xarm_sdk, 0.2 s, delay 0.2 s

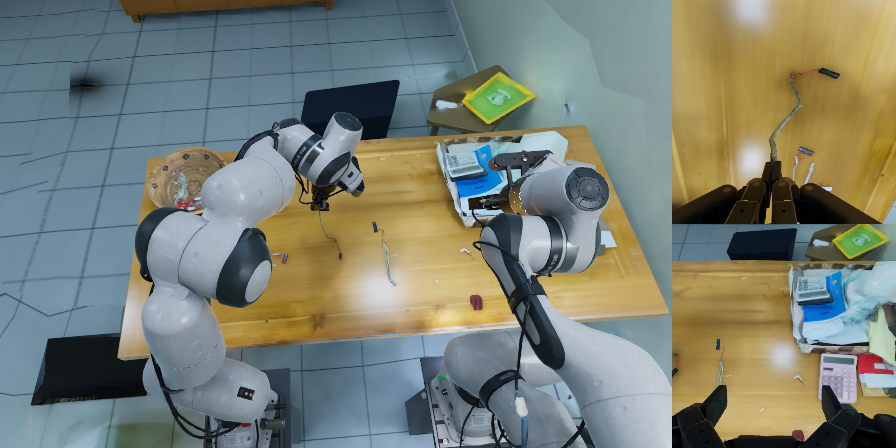R 351 -356 396, 48 1 -88, 1 -100 -1, 89. L 499 76 197, -5 28 -96, -99 -11 2, 5. Camera -130 39 1227, 48 -2 -88, -7 -100 -2
right.set_servo_cartesian([351.4, -356.3, 396.0, -179.6, -28.6, 0.1])
right.set_gripper_position(850)
left.set_servo_cartesian([499.3, 75.8, 197.1, 179.1, 16.3, -84.0])
left.set_gripper_position(49)

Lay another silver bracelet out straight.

left.set_servo_cartesian([503.3, 149.2, 166.0, 180.0, 16.0, -92.3])
left.set_gripper_position(0)
